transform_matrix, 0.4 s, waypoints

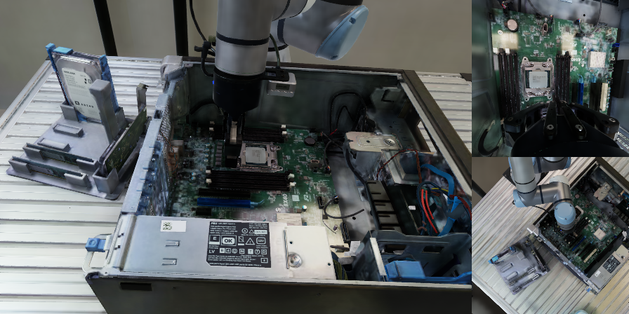R 349 -81 47, 17 -1 -98, 98 -4 17, 3. Camera 762 -104 473, -70 5 -71, 2 100 6
matrix: 0.044 0.984 0.174 0.349 0.999 -0.043 -0.006 -0.081 0.001 0.174 -0.985 0.047; gripper: 0.003

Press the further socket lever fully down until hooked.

matrix: 0.044 0.984 0.174 0.354 0.999 -0.043 -0.007 -0.074 0.001 0.174 -0.985 0.070; gripper: 0.000
